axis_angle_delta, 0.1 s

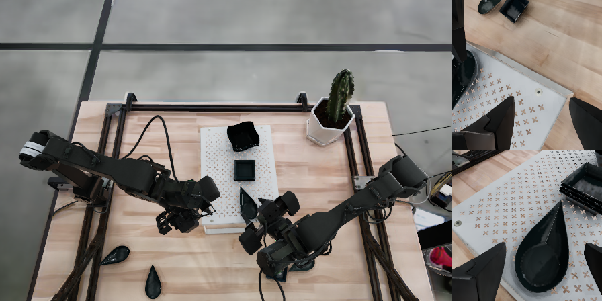R -83 -49 195, 61 56 -57, 68 -74 0, 61. L -108 90 206, -15 -50 -85, -49 79 -38, 40. Camera -305 24 1040, 43 0 -90, 1 -100 0

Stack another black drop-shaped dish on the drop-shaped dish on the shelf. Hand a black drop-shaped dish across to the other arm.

right position: -0.7 -1.1 0.6; rotation: -0.37 -0.34 0.87 3.0; gripper: 6.2
left position: -0.5 1.0 -0.7; rotation: 0.12 0.58 -0.81 0.7; gripper: 4.0
